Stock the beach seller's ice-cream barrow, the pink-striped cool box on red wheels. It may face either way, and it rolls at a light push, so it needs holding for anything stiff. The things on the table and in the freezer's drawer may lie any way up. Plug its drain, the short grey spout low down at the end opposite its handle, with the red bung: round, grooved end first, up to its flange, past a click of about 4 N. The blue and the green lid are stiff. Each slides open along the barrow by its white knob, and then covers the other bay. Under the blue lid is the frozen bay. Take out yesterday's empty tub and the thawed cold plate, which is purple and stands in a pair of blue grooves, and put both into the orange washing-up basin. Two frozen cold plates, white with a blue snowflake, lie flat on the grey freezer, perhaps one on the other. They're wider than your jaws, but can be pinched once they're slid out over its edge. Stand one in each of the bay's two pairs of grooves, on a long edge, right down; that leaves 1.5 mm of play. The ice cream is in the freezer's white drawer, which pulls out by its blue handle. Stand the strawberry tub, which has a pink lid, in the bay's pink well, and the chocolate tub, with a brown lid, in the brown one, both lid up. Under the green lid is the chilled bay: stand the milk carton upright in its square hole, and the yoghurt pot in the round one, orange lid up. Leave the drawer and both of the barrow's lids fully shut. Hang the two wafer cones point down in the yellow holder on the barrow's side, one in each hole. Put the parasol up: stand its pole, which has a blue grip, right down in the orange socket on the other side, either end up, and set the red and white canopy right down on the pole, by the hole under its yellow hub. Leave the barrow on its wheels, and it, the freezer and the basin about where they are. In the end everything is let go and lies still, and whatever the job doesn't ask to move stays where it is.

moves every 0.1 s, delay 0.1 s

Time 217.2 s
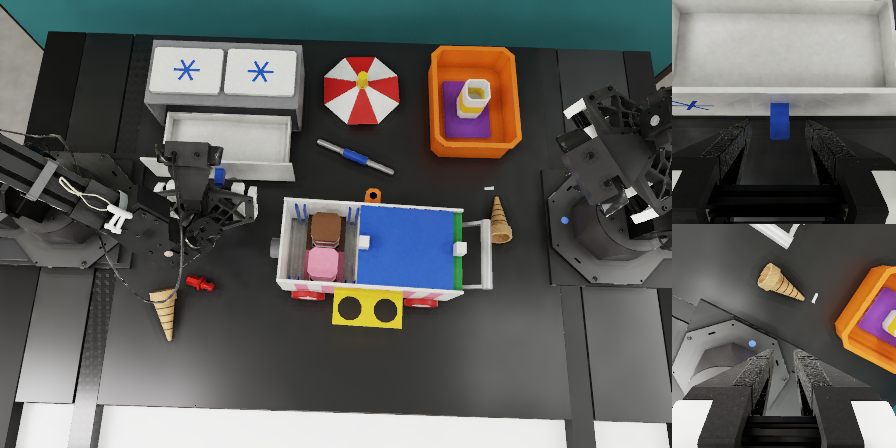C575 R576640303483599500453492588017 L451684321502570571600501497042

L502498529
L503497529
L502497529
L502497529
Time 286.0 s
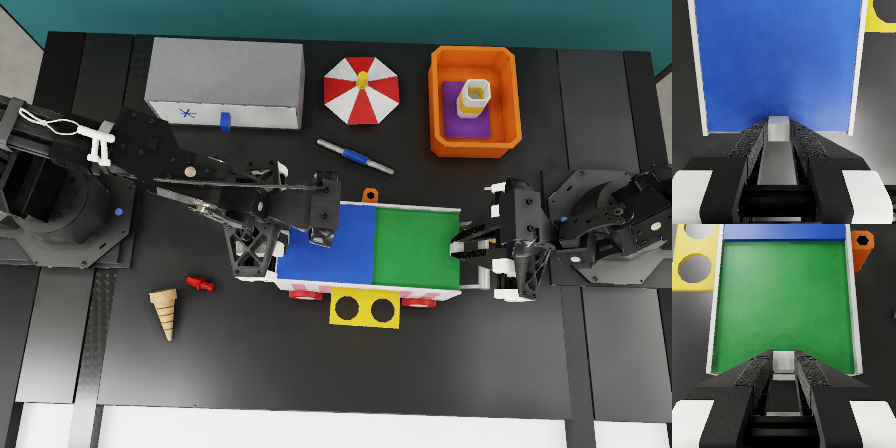C575 R541661284429570504506500600016 L481662288527596497493499400016

L496501500
L496501500
L496501500
L497501500
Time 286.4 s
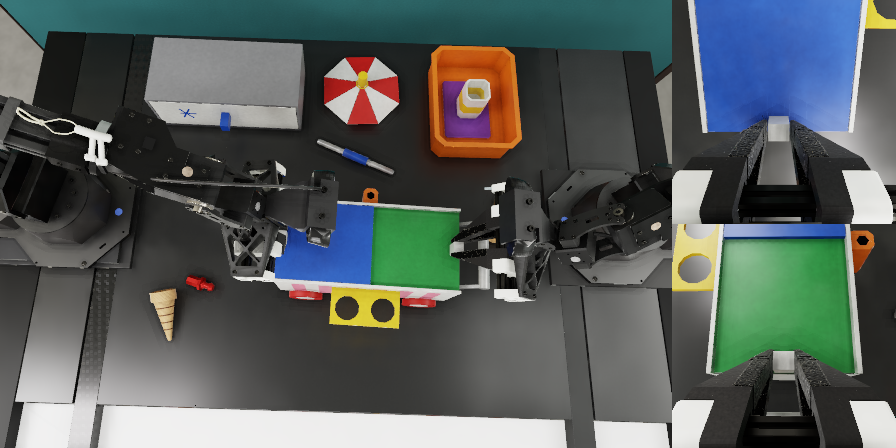C575 R541661284429570504506500600016 L481662288527596497493499400016

L498501500
L498501500
hold
hold
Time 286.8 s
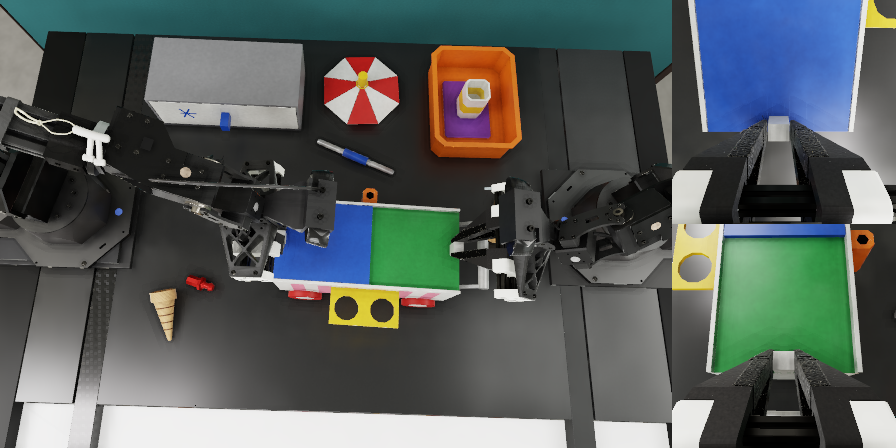C575 R541661284429570504506500600016 L481662288527596498493499400016

R500499499500500500520 L499501500501500501519
R500499499500500500520 L499501500501500501519
R500499499500500500516 L500501500500500501515
R498495499 L503498498
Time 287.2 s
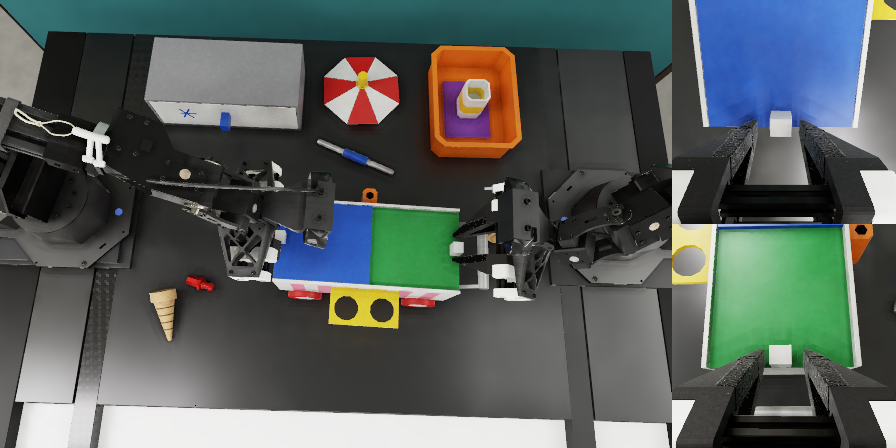C575 R542663285430572505507500600034 L479663289525597499493501400033

R498495498 L503498498
R498496498 L503499499
R498496498 L503499499
R498496498 L503498500
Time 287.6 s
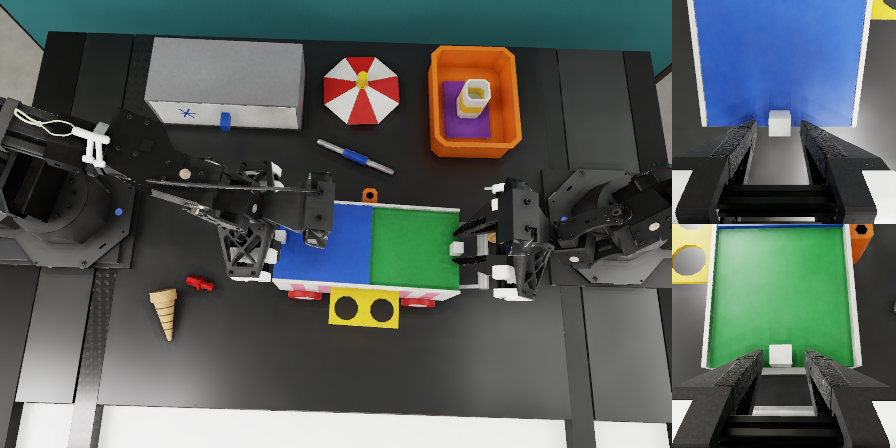C575 R542663284430571505507500600034 L479663288525597498493500400033

R498496499 L503498500
R498497499 L503498499
R499498500 L502499500
hold
